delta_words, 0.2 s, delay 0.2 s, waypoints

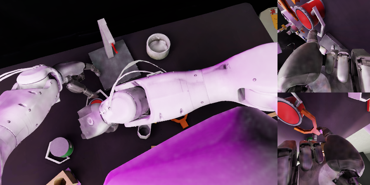R -131 729 123, -6 100 8, 100 5 8, 17, tips -39 -83 192, -37 -112 197, -24 -81 96, -2 -80 89, 17 -88 80. L -159 748 283, 51 84 -20, -4 26 97, 80, tips -51 56 188, -55 153 194, -24 86 93, -4 87 86, 15 92 76. Camera 795, 0 94 33, 100 0 0

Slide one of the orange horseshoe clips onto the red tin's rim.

R left 1 up 1 away 11 tipright 1 close 17 L right 0 tipaway 0 close 1
